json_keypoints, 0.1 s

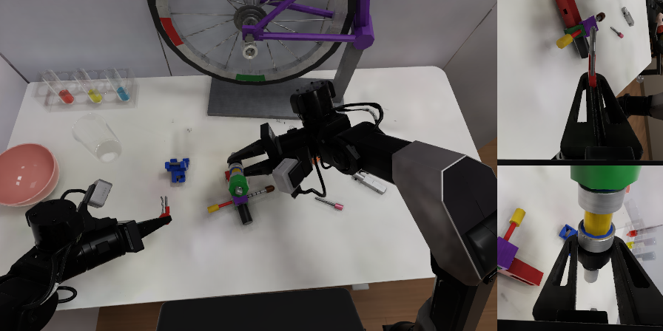R 332 1 166, -11 94 -33, 53 34 78, 26. L 247 145 127, 44 -77 -46, -23 -59 78, 4. Camera 87 -3 696, 42 -3 -91, -7 -100 0
{"right": {"points": [345.1, -111.7, 205.6, 319.3, -6.9, 148.3, 343.8, 8.5, 183.7]}, "left": {"points": [194.2, 237.8, 181.3, 244.6, 138.0, 136.1, 250.1, 152.1, 117.3]}}

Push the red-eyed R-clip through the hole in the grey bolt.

{"right": {"points": [345.1, -111.7, 205.6, 326.2, -2.6, 158.3, 336.9, 4.2, 173.8]}, "left": {"points": [201.6, 215.3, 175.9, 229.8, 102.4, 145.0, 240.0, 110.9, 130.0]}}
